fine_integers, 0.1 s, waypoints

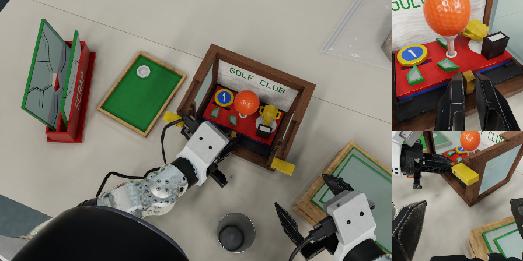R 278 -123 112, 49 76 -42, 84 -54 0, 83. L 337 18 41, 89 -32 -32, -34 -94 1, 12. Camera 99 -34 681, 32 17 -93, 46 -89 0
27822,-12280,11170,-20031,-10974,-12822,8340,33687,1841,4147,23609,-4018,16953,1159

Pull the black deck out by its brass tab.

27857,-12301,11134,-20090,-10956,-12839,8340,33024,1923,3752,23853,-4142,16705,0
